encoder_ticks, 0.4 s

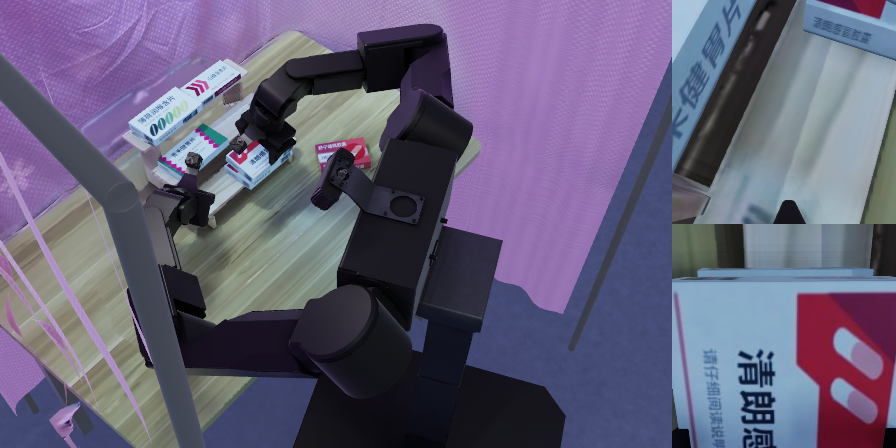R joints -30 65 39 -104 -50 37 71, 485 -345 91, 26 4 -96, 90 -37 23, 70. L joints 56 3 -70 56 48 -37 -42, 564 -202 55, -1 -69 -73, -100 1 0, 0. Torso joints 100. Base. Camera -31 743 1423, 18 -57 -80, -95 -30 0
1706,2786,2491,861,1474,2473,2859,70,2683,2082,1254,2680,2590,1626,1566,0,100,0,0,2048

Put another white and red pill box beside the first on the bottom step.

1684,2785,2518,869,1480,2471,2846,67,2678,2076,1250,2685,2588,1630,1560,0,100,0,0,2048
